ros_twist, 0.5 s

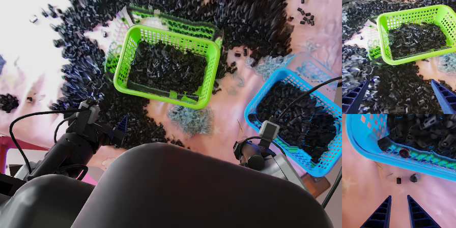R 258 -209 60, 37 -4 -93, -10 -99 0, 27. L 235 219 157, 79 -12 -60, -15 -99 0, 103. Camera 139 9 1035, 15 5 -99, 29 -96 0

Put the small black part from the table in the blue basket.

right_twist: {linear: {x: 0.035, y: -0.004, z: -0.079}, angular: {x: 0.01, y: -0.01, z: -0.06}}
right_gripper: {position: 0.022}
left_twist: {linear: {x: 0.000, y: 0.000, z: 0.000}, angular: {x: 0.00, y: 0.00, z: 0.00}}
left_gripper: {position: 0.103}
